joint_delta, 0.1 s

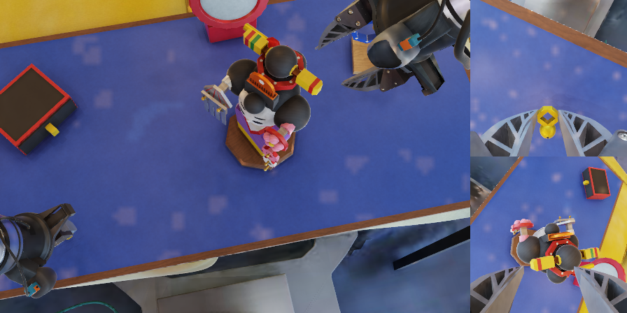R joints 55 -17 -46 -119 35 0 63, 362 -141 520, 16 50 -85, 78 47 42, 46. L joints -4 10 38 -128 41 -24 -41, 267 274 255, 21 -24 -95, -42 85 -31, 18. Camera 78 31 1036, 34 -5 -94, -15 -99 0

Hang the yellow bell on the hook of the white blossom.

R500500500500500500500499 L494472508528411517522482
